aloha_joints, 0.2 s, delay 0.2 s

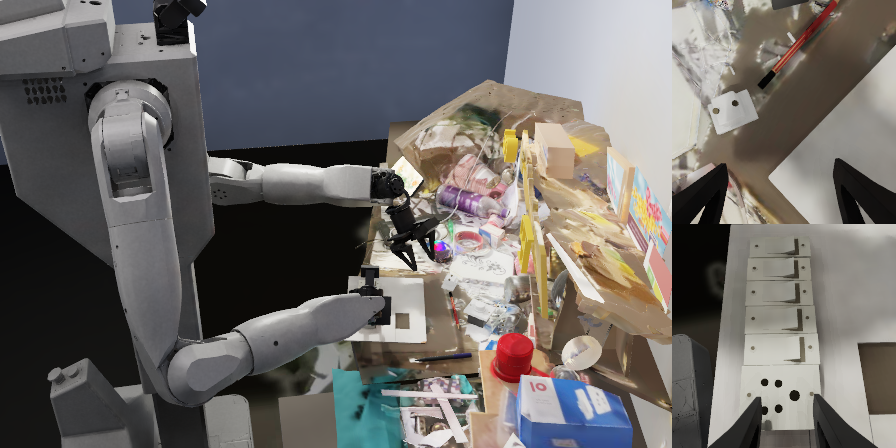R joints -4 -36 28 97 3 -23 53, 484 -113 48, 19 67 -72, 97 -26 1, 31. L joints 19 10 -22 -78 -28 39 56, 655 32 74, 34 -49 -80, -85 -52 -4, 65. Torso joints -203. Base. Camera 136 -1534 1307, 15 81 -56, 98 -18 0
[0.332, 0.173, -0.377, -1.368, -0.494, 0.682, 0.972, 0.72, -0.066, -0.627, 0.491, 1.689, 0.047, -0.398, 0.928, 0.35, -0.203, 0.000, 0.000, 0.000]

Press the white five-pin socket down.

[0.332, 0.066, -0.299, -1.311, -0.483, 0.744, 0.826, 0.73, -0.066, -0.608, 0.505, 1.674, 0.056, -0.393, 0.917, 0.34, -0.203, 0.000, 0.000, 0.000]
